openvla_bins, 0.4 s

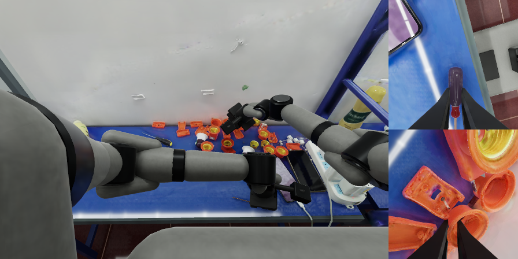R 153 -17 802, -33 38 87, -61 -78 11, 9. L 211 224 573, 28 72 63, -28 69 -67, 12. Base. Camera 586, 0 -69 -72

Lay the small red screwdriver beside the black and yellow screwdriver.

128 126 128 129 127 128 0 128 127 127 128 128 128 19 128 128 128
